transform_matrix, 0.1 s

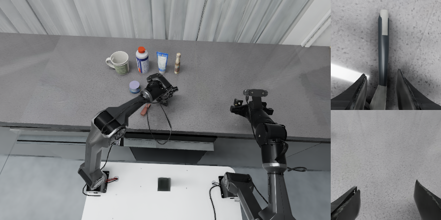R 272 -306 195, 82 -4 -56, -4 -100 2, 59. L 394 21 28, 38 1 -93, 35 -93 13, 30. Camera -109 8 795, 48 0 -88, 3 -100 2
right matrix: 0.565 -0.036 0.825 0.272 -0.003 -0.999 -0.041 -0.306 0.825 0.021 -0.564 0.195; gripper: 0.059
left matrix: 0.860 0.346 0.376 0.394 0.370 -0.929 0.009 0.021 0.352 0.131 -0.927 0.028; gripper: 0.030

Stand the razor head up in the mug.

right matrix: 0.614 -0.026 0.789 0.283 -0.017 -1.000 -0.019 -0.303 0.789 -0.002 -0.614 0.177; gripper: 0.060
left matrix: 0.858 0.354 0.373 0.392 0.377 -0.926 0.012 0.022 0.349 0.130 -0.928 0.027; gripper: 0.000
